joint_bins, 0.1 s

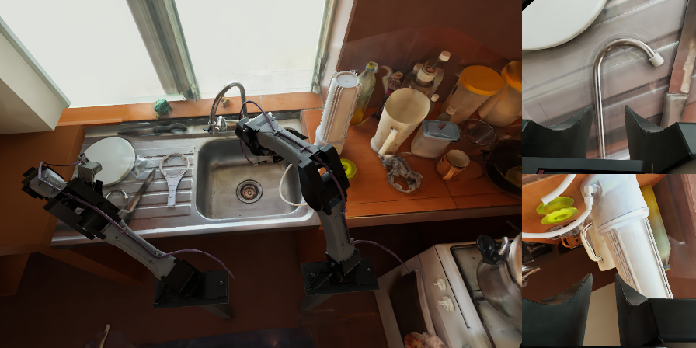R joints 33 120 103 -81 53 -53, 384 -159 353, 37 -71 -60, 92 16 37, 28. L joints 55 138 115 -65 28 73, 308 581 188, 40 -24 -89, -35 -93 9, 40. Camera -162 12 1085, 52 -2 -86, -8 -100 -2

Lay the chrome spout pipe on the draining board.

128 128 128 128 128 128 82 128 129 128 128 128 128 117
